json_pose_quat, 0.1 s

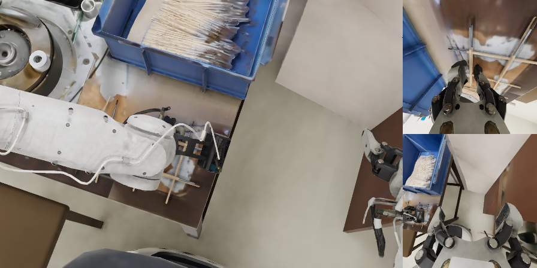R 452 -238 284, 79 13 -60, 16 -99 -2, 120. L 389 129 22, 31 0 -95, -95 -2 -31, 15. Camera 196 -7 996, 22 8 -97, 32 -95 0
{"right": {"position": [0.452, -0.238, 0.284], "rotation": [0.043, -0.892, -0.066, -0.446], "gripper": 0.120}, "left": {"position": [0.389, 0.129, 0.022], "rotation": [0.112, -0.706, 0.691, -0.112], "gripper": 0.015}}

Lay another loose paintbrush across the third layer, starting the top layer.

{"left": {"position": [0.383, 0.132, 0.039], "rotation": [0.108, -0.677, 0.720, -0.106], "gripper": 0.017}}
